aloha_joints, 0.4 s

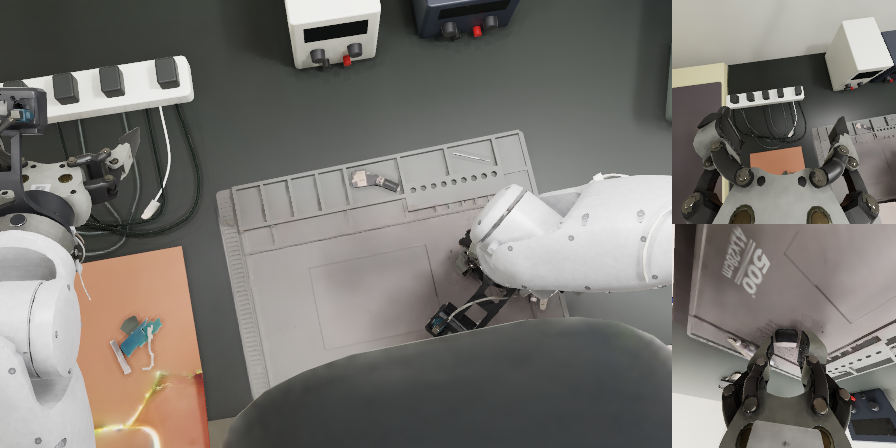R joints -6 -52 -38 -101 -68 -37 37, 284 -186 17, 0 -1 -100, 75 67 -1, 35. L joints 89 -84 -93 -127 79 -6 -64, 459 250 280, 81 -10 -57, -13 -99 -1, 121. Camera 190 26 1078, 17 -3 -99, -16 -99 0
[1.547, -1.460, -1.626, -2.218, 1.371, -0.099, -1.120, 1.00, -0.106, -0.905, -0.671, -1.764, -1.181, -0.649, 0.643, 0.29]

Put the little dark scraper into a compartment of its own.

[1.547, -1.460, -1.626, -2.218, 1.371, -0.099, -1.120, 1.00, -0.107, -0.905, -0.671, -1.763, -1.178, -0.646, 0.645, 0.19]
